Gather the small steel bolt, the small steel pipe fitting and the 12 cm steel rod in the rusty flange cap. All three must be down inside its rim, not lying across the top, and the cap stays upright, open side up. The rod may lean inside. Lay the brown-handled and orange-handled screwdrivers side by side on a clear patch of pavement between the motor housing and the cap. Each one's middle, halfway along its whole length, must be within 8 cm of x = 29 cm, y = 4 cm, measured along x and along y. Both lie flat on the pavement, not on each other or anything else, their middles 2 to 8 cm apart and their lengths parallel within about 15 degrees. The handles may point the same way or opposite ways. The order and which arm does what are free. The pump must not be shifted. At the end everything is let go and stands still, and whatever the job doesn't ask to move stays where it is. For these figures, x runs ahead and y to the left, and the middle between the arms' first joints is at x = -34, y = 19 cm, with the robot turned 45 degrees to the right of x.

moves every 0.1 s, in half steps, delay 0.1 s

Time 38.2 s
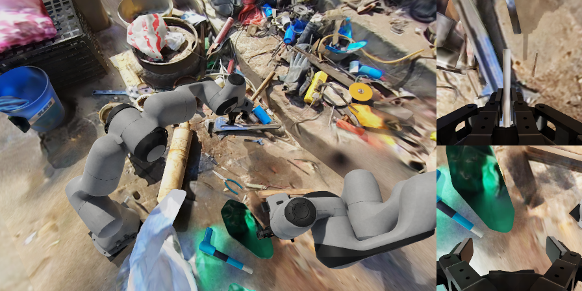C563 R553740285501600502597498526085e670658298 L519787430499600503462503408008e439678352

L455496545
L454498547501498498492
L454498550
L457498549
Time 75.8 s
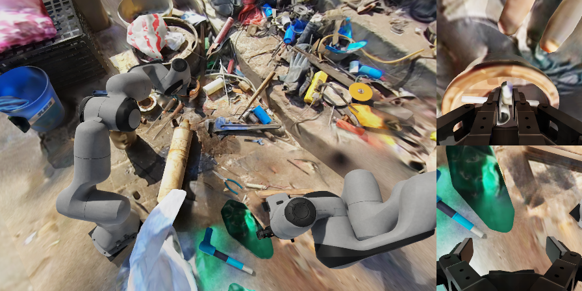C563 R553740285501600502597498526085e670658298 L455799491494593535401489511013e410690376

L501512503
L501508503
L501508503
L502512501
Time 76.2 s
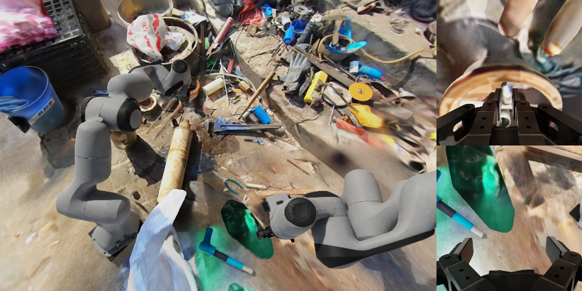C563 R553740285501600502597498526085e670658298 L455802491493593535401489511013e410691377

L501510503
L499506502500500500515
L501502503500500500515
L502502501500502500515
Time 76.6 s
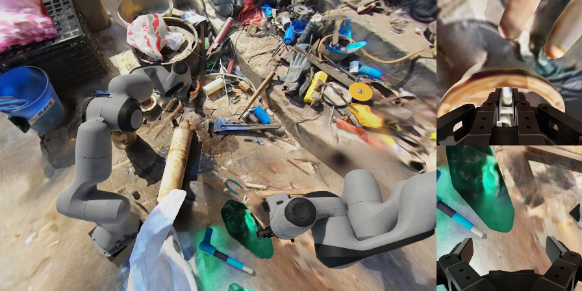C563 R553740285501600502597498526085e670658298 L455803491493593535401489511022e410692377

L502502501500502500506
hold
hold
hold
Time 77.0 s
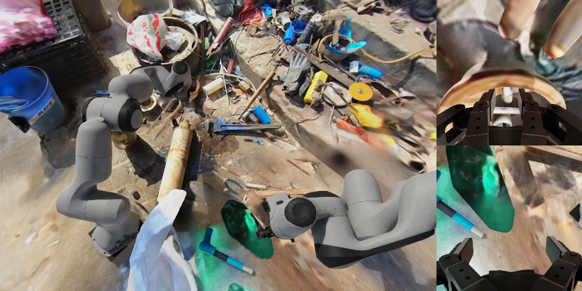C563 R553740285501600502597498526085e670658298 L455803491494594535401489511028e410692377

hold
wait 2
L502480501
L503460499
L504436498
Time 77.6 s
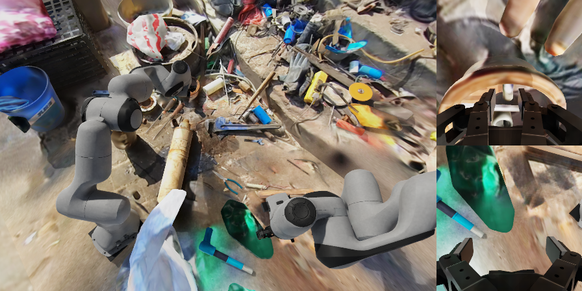C563 R553740285501600502597498526085e670658298 L455800492494593536401489511028e410690377

L504432493
L507432492
L506436494
L506440494
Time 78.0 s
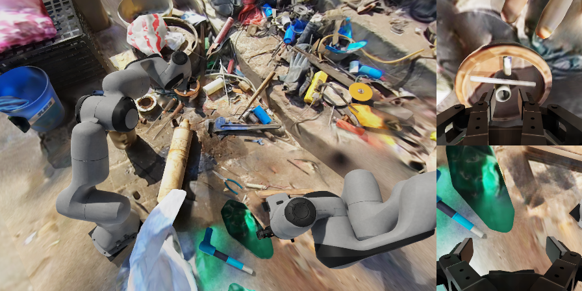C563 R553740285501600502597498526085e670658298 L457785491494593536401489511028e409684373

L503446495
L505452496
L505456496
L502476497
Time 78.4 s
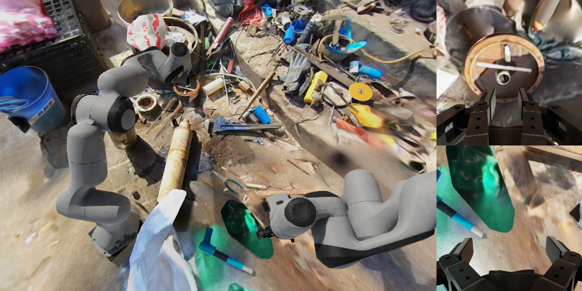C563 R553740285501600502597498526085e670658298 L458775491494593536401489511028e409680370

L500494496
L499506497
hold
hold
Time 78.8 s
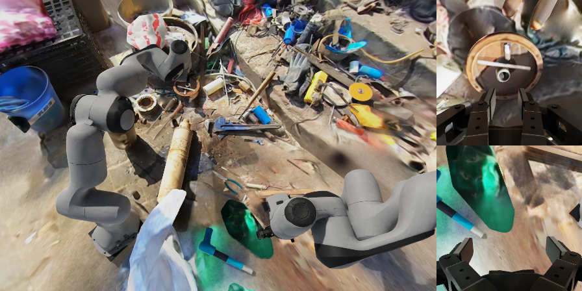C563 R553740285501600502597498526085e670658298 L458774491493593535401489511028e409679370

hold
hold
hold
hold
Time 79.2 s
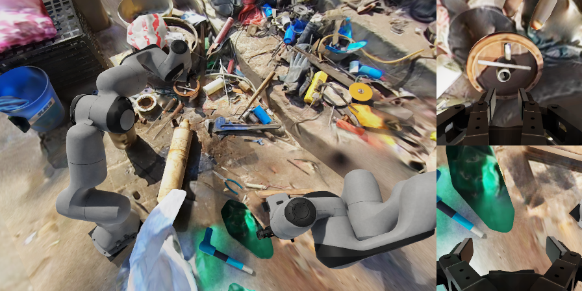C563 R553740285501600502597498526085e670658298 L458774491494593535401489512028e409679370

hold
hold
hold
hold
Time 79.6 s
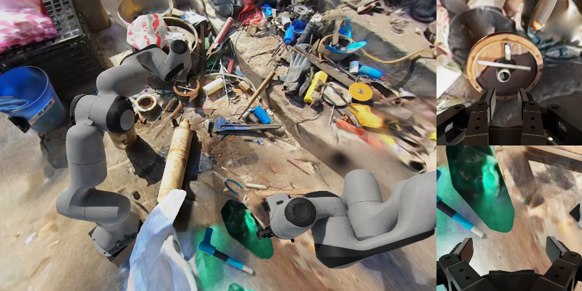C563 R553740285501600502597498526085e670658298 L458774491494594535401489512028e409679370

hold
hold
hold
hold
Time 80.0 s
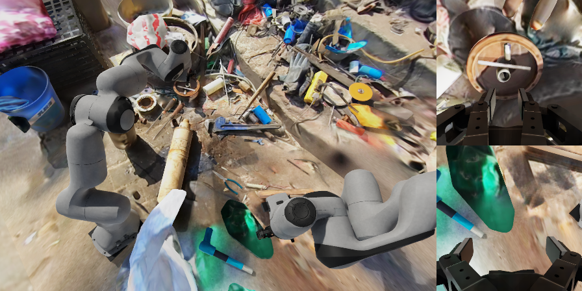C563 R553740285501600502597498526085e670658298 L458774491494593535401489512028e409679370

done
